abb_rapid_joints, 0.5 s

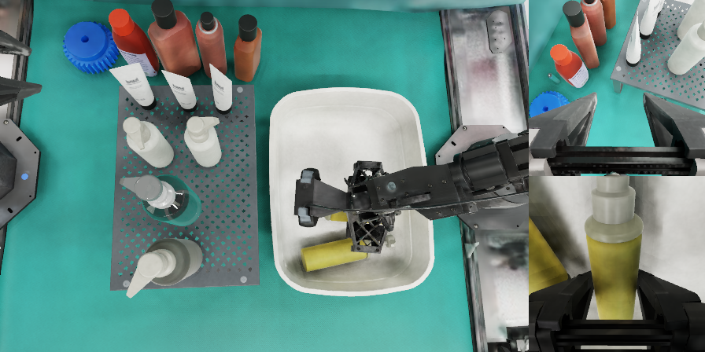R joints 13 5 43 4 51 15, -69 -221 22, -1 -16 -99, 100 -8 0, 38. L joints 22 -58 47 -1 54 1, 80 261 278, 26 -68 -68, -93 -36 0, 46. Camera -127 -8 691, 18 -5 -98, 0 -100 5
T_ROB_R: MoveAbsJ [12.9,4.5,42.6,4.2,51.2,15.1], vmax, fine, tool0;
T_ROB_R: g_MoveTo 38.1;
T_ROB_L: MoveAbsJ [21.7,-58.2,47.3,-1.1,53.6,0.8], vmax, fine, tool0;
T_ROB_L: g_MoveTo 46.3;

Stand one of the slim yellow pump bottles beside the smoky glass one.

T_ROB_R: MoveAbsJ [11.4,-6.1,39.4,1.4,59.8,16.0], vmax, fine, tool0;
T_ROB_R: g_MoveTo 0.0;
T_ROB_L: g_MoveTo 46.5;
